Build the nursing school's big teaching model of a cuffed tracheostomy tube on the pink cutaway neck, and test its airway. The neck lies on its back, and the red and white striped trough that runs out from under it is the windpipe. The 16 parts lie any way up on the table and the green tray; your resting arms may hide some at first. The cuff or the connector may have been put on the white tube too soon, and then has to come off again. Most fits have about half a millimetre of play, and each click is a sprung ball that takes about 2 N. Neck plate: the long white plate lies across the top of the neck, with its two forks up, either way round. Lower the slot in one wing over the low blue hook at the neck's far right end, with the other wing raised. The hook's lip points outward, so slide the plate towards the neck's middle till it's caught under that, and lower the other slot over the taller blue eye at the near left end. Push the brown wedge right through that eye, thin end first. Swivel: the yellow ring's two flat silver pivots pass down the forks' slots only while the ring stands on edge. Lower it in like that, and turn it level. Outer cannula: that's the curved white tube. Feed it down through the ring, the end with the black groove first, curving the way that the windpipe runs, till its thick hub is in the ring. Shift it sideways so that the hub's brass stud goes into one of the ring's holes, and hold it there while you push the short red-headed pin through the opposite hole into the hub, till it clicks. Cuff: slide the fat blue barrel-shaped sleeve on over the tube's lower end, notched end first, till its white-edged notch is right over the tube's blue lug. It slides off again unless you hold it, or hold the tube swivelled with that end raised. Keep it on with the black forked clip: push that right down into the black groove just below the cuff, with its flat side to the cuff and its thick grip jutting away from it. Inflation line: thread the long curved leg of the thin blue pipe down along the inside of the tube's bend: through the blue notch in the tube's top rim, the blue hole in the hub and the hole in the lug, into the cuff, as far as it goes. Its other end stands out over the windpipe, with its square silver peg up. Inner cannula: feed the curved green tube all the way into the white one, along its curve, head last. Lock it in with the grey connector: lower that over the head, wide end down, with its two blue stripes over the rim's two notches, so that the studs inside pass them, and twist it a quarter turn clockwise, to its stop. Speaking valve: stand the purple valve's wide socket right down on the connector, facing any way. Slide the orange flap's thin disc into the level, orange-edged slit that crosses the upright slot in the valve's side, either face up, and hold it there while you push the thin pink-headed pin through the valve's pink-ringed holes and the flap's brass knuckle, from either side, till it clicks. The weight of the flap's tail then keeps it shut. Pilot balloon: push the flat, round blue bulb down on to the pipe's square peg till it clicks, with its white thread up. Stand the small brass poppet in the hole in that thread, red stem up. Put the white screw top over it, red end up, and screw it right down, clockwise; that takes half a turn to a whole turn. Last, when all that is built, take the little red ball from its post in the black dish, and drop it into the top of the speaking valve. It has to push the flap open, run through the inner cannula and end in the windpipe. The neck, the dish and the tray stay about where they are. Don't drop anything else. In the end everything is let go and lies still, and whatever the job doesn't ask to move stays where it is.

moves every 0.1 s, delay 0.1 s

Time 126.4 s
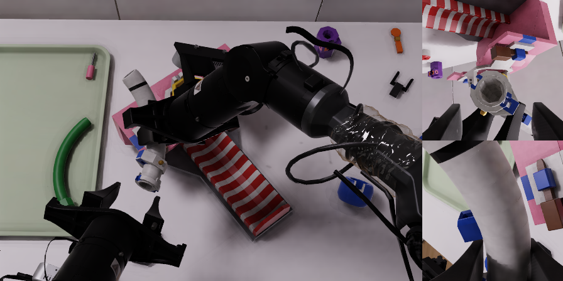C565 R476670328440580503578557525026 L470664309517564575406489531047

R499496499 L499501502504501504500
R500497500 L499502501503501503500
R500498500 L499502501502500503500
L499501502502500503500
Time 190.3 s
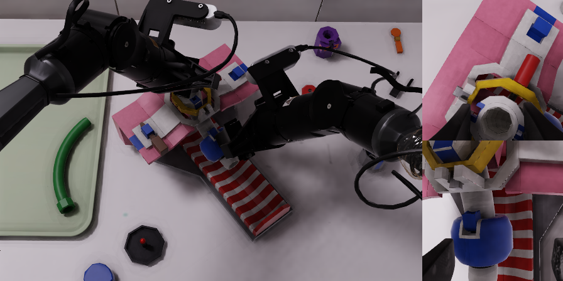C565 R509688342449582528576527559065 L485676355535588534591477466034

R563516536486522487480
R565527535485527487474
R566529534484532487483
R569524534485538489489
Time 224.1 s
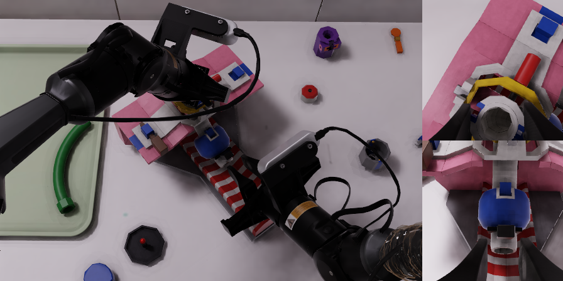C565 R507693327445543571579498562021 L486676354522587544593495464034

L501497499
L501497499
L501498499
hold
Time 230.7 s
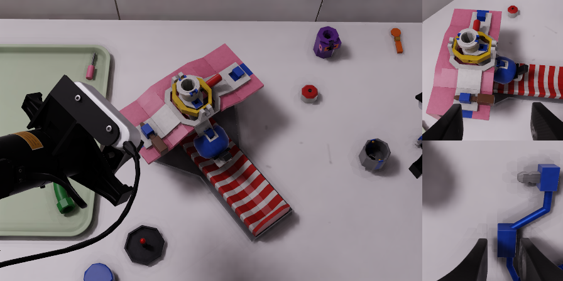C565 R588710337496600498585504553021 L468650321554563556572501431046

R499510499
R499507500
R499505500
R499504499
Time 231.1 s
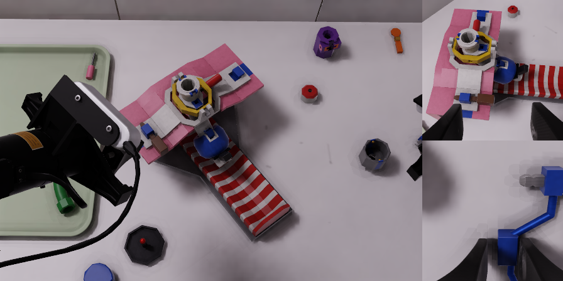C565 R588712337496600498585505553021 L468650321554563556572501431046

R499503500
R499503500
R500502500
hold
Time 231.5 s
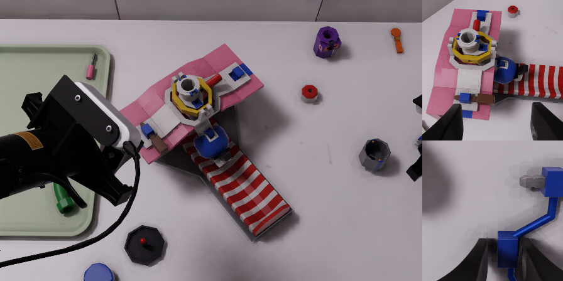C565 R588713337496600499585504553021 L468650321554563556572501431046

hold
hold
hold
R500500499501500500485
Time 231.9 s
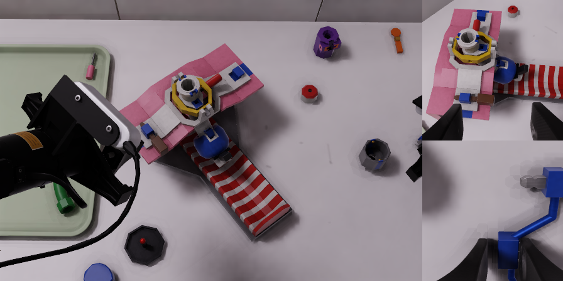C565 R588713337496600499585504553021 L468650321554563556572501431046

R500500500501500500485
R500500500501500500494
R500500500500500500494
R500500500500500500494
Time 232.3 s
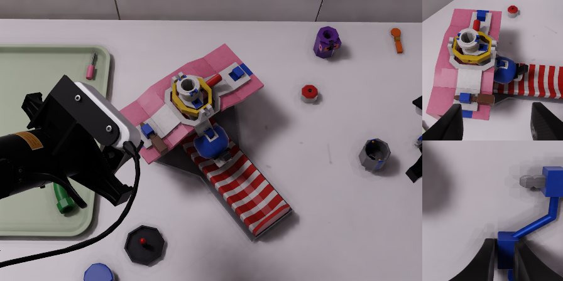C565 R588713336496600499585504553012 L468650321554563556572501431046

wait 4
R497484502501499500490 L506502508492496495500
R495468503501499501490 L512505515484491491500
R481453514505495505490 L521507526474486484489
R467445524509490508490 L527508533467483480489
R449448527511482512490 L530510539464481476483
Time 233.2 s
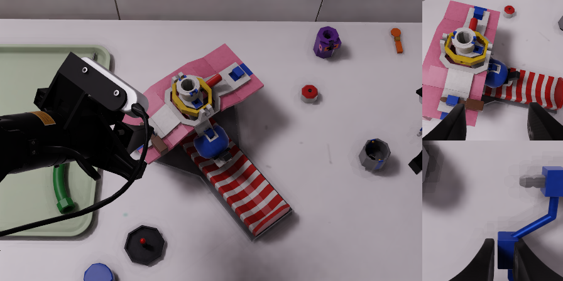C565 R585705339494600503584504554012 L473651326555567550577481440039

R437454524511476514490 L531511541462480475488
R427465517508470515490 L529511541464482475494
R421473512507467515490 L526510539466483477500
R418476507508465514490 L521508532473487481500
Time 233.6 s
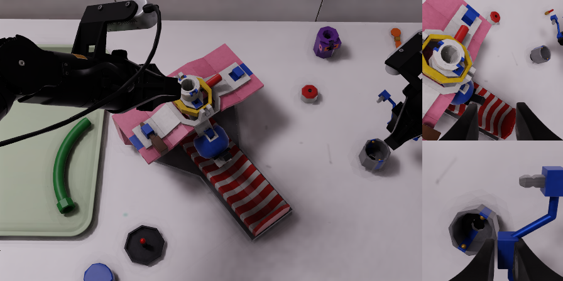C565 R567693347477597511567508574012 L482654340564568535577442474025

R418478505509465514490 L516507526478490484500
R418477502510466515490 L510504515487494490500
R419475500511467515490 L505502507494497495500
R420471497513467516490 L503500502497500498500
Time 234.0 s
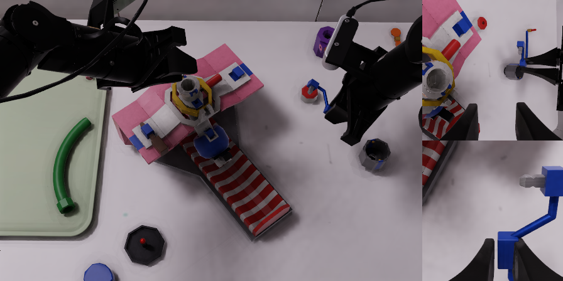C565 R541687350459591509534506594012 L487656349571565529568427497025

R420469495514468516490 L502500501
R427466495515471515490 L503501500
R434464495516474514490 L502502501
R449466496514479512490 L501501501
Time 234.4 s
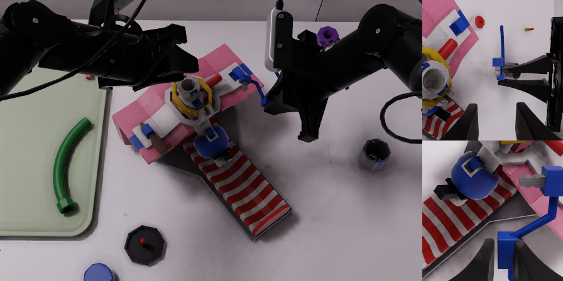C565 R517679351443582507502494600012 L487656349571564528567426498025

R460469496512484510490
R475479497507490507490
R486487497504494504490
R493492498502496502490
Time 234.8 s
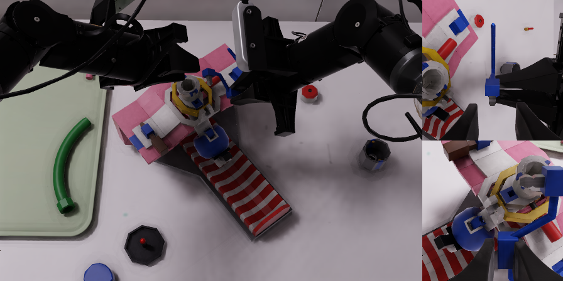C565 R506673350435575507489482598012 L487656349572564527567426498025

R495493498501497502490
R495493498501497502490
R495493498501497501490
R496495498
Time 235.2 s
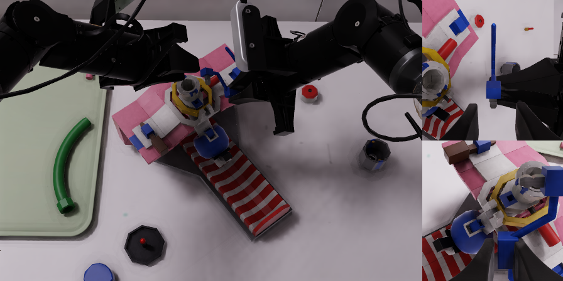C565 R506672351434575507488481597012 L487656349572564527567426499025

R497497498
R499499498
hold
hold
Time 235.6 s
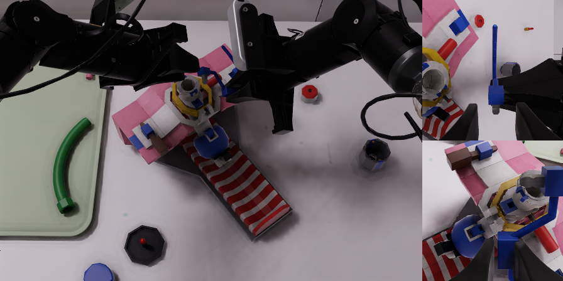C565 R505671350433574506486480597012 L487656349572564527567426499025

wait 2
L505504501501500500500
L509507503
L510508504
L509507503502500500500
L509504503503500500500
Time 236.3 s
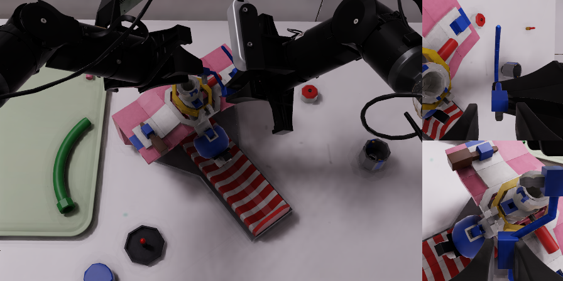C565 R505671350433574505486480597012 L489658349572565526567426500025

L508504503503500500500
L509506503
L508506503
L507505502
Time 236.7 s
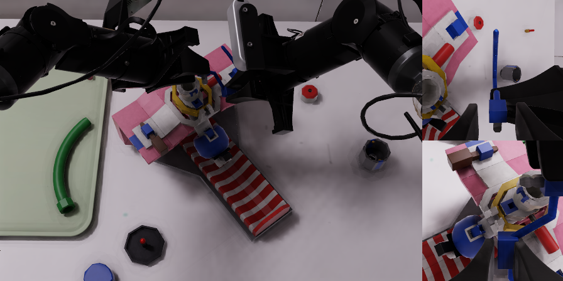C565 R505671350433574505486480597012 L491660350572564527567426499025

L507504502
L505501502
L504500502
L503499501
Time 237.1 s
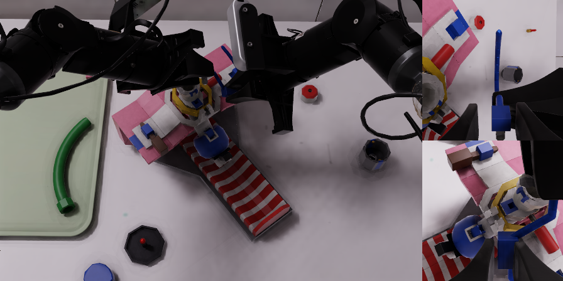C565 R505671350433574505486480597012 L492661351572564527567426499025

L503499501
L503500501
L503500501
L502500501
hold
